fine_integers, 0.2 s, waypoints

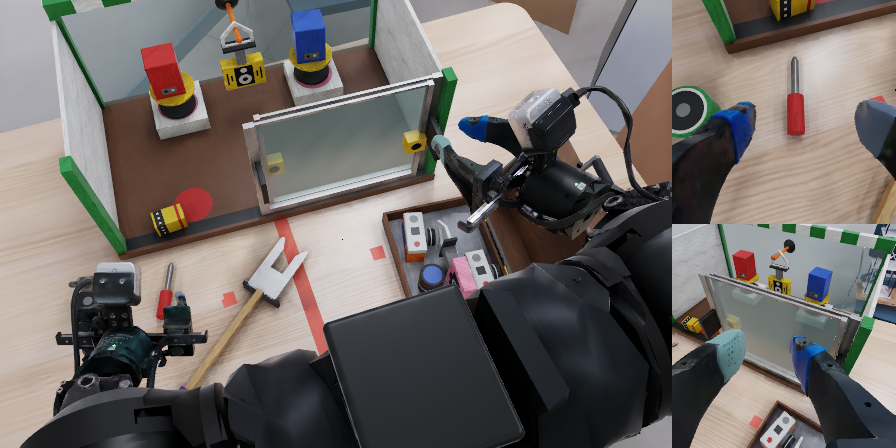R 267 -174 280, 89 40 -21, 41 -91 0, 32. L 293 185 73, 76 -26 -60, -32 -95 1, 61. Camera -51 66 787, 45 -16 -88, -34 -94 0
26738,-17383,27977,-22055,-4729,-17854,3163,29283,18494,7338,26488,-4323,13202,6122

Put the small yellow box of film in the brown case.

26714,-17389,28017,-22049,-4756,-17842,3232,35086,16256,7848,27669,-1784,13468,6176
